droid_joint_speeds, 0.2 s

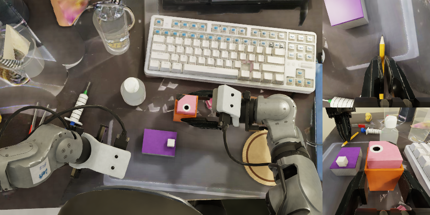R joints -42 -23 36 60 30 -35 76, 266 -31 39, -2 96 -30, 100 2 0, 42. L joints -27 78 -56 -43 -5 38 -37, 153 112 19, 5 -39 -92, -98 17 -13, 7. Camera 100 0 729, 23 3 -97, 14 -99 0

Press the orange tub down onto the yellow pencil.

[-0.02, 0.02, -0.01, 0.06, 0.01, -0.04, 0.05, 1.00, 0.01, 0.00, 0.01, 0.00, 0.01, 0.00, -0.01, 1.00]
